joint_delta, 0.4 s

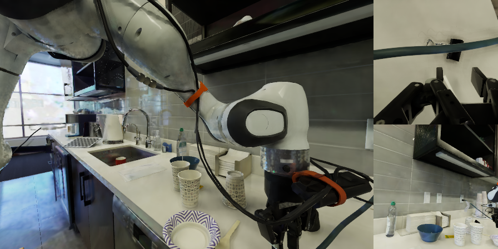R joints -28 22 -12 -109 0 132 -101, 477 -412 57, -4 -7 -100, -89 45 0, 38. Camera 118 -462 346, 73 68 -8, 68 -73 0

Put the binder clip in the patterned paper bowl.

R492528504494507534495501
